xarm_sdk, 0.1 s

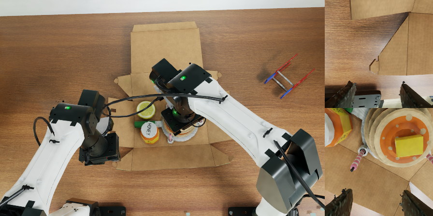R 253 -17 134, -4 3 -100, 53 -85 -5, 49. L 162 188 96, -19 -19 -96, 14 -98 17, 48. Camera 17 12 867, 36 3 -93, 0 -100 -3
right.set_servo_cartesian([253.3, -17.4, 134.1, -177.3, 0.8, 32.3])
right.set_gripper_position(445)
left.set_servo_cartesian([162.5, 188.4, 96.4, 170.2, 12.1, 5.8])
left.set_gripper_position(435)

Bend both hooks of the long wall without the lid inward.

right.set_servo_cartesian([245.5, -48.9, 133.6, -175.0, 2.1, 25.6])
right.set_gripper_position(435)
left.set_servo_cartesian([159.3, 187.4, 93.1, 170.4, 13.5, 6.0])
